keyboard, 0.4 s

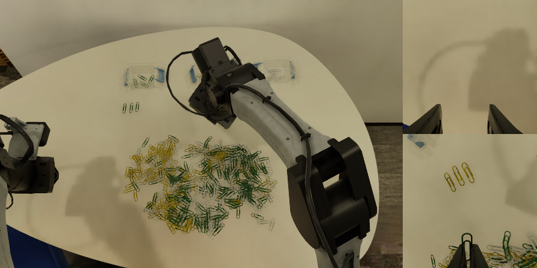R -19 764 435, -25 91 32, 79 39 -48, 7. L -349 723 268, 1 94 33, 100 0 -2, 39. Camera 853, -4 90 44, 100 4 0

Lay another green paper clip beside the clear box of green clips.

R> a45 f1 w14 i4 q7 l1 x2
